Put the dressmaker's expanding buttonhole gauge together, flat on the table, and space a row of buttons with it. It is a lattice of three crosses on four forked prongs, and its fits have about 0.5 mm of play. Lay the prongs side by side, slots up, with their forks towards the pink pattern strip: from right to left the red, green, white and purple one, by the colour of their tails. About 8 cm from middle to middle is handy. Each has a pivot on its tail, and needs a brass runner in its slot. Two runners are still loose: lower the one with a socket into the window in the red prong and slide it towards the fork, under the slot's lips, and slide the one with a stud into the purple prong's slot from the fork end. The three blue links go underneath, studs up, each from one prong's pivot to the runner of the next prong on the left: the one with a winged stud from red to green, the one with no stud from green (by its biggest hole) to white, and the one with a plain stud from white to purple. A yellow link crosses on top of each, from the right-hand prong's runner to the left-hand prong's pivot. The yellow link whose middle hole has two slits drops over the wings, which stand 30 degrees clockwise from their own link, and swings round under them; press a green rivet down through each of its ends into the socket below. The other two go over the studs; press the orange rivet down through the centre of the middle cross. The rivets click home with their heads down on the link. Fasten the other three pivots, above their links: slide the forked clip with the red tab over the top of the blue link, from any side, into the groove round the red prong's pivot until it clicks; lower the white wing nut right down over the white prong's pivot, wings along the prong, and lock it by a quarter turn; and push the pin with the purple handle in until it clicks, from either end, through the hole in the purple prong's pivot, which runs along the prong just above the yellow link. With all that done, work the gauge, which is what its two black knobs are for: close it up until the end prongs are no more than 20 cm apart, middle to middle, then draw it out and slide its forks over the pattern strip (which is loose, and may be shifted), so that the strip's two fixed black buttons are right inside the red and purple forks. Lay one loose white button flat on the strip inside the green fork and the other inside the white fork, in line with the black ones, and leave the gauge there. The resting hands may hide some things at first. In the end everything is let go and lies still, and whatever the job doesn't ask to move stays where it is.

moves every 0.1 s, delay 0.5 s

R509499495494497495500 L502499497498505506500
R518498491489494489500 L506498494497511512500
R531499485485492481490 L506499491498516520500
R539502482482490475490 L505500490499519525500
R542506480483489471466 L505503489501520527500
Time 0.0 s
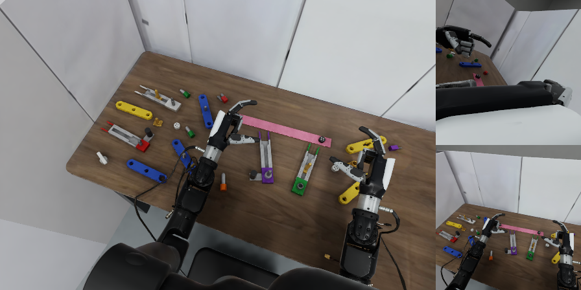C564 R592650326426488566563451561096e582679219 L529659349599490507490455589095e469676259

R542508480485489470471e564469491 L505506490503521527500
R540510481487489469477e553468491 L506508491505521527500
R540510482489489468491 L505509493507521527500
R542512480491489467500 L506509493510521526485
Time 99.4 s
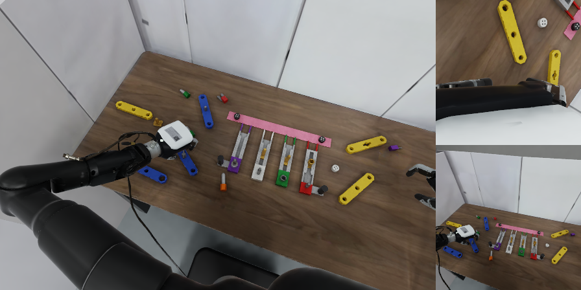C564 R636661302471593523474469591049e653590219 L473690338505600500585496552047e406618285

L500500499500499500465
L500501499500500500465
L500500500500500500484
L500499500500500500491
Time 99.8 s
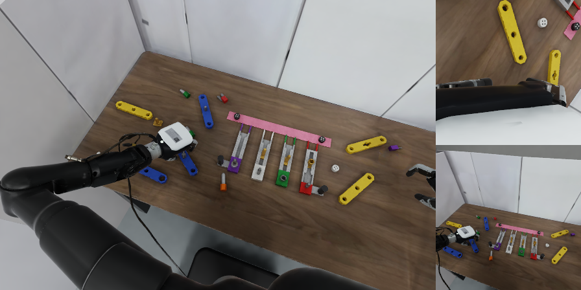C564 R636661302471593523474469591049e653590219 L472692338504600500585497553047e406620285

L500499500500500500491
L500500501500500500491
hold
hold
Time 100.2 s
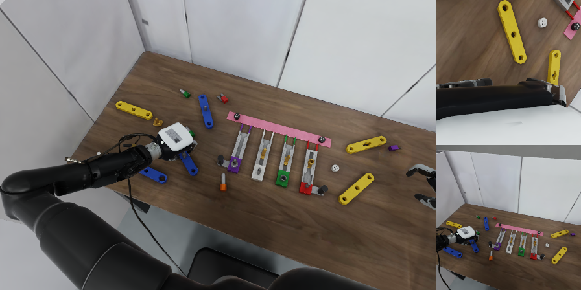C564 R636661302471593523474469591049e653590219 L472693338504600500585497552030e406621284

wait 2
L501483500
L501466501
L518453499
L534447501503501500490
L556457497503504498490e515515517
L568469494503505498490e528534523
L575483491502504496490
L579490488500505496490
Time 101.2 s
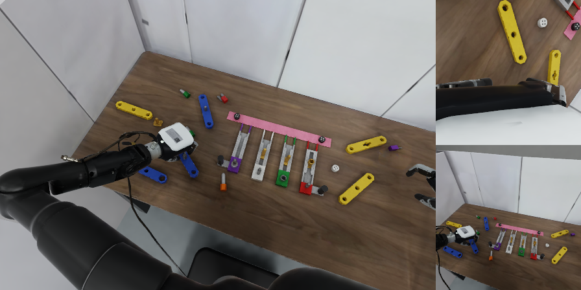C564 R636661302471593523474469591049e653590219 L473687336503600496585499552030e405619285

L580493489500504495490
L581493489500504495490e574560517
L582493487499505495490
L581495486499505496490
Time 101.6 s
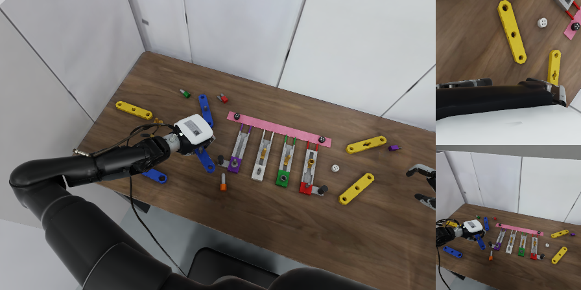C564 R636661302471593523474469591049e653590219 L490675334500600499586500550030e412624290

L579494488500505497490e580528511
L579494487499505497490
L579495486499505497490
L577494487500505498490e578513494
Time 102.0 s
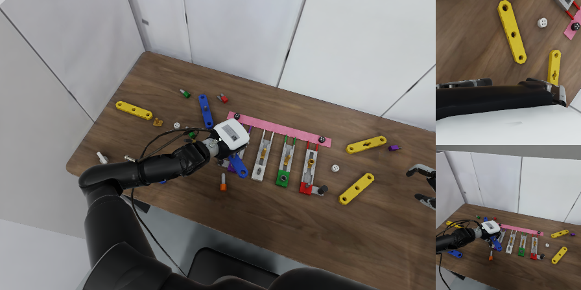C564 R636661302471593523474469591049e653590219 L512674330500600500588500548030e431644296

L560497490500504499490e563514486
L545500490499503498490
L523504494
L508505499e512511484
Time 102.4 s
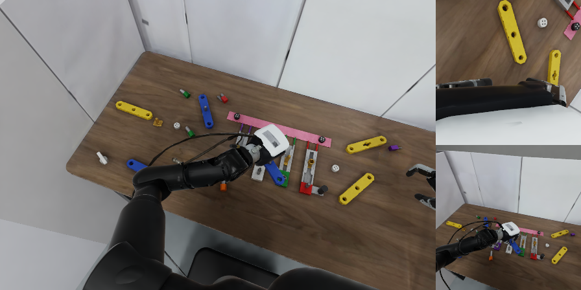C564 R636661302471593523474469591049e653590219 L543674325503600499590498543030e462655299

L502505501e508513481
L501506499
L501505498
hold
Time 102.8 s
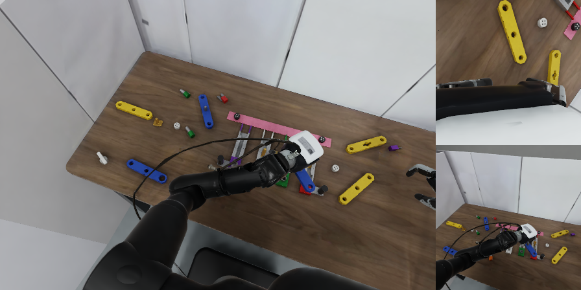C564 R636661302471593523474469591048e653590219 L563674320504600498592498539030e482659295

hold
hold
hold
hold
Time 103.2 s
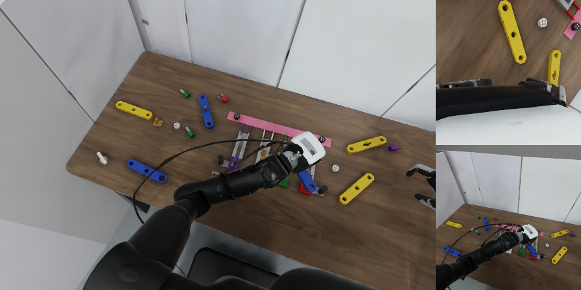C564 R636661302471593523474469591048e653590219 L564675320503600499592497539030e485662291

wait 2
L500502499
L501504499
L501506498
L501507498e506508486
L500507498e506509485
L500508498
L499508499
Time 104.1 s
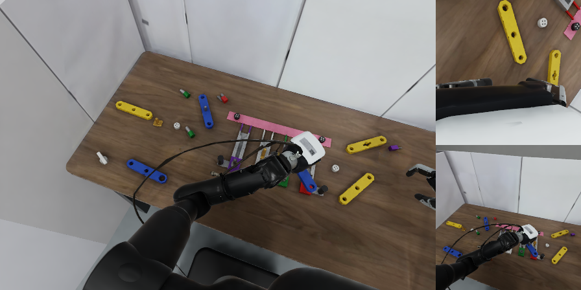C564 R636661302471593523474469591048e653590219 L564676321504600499592496539030e485662290

L498507500
L500504505
L502502510e506498501
L502500510e506498501
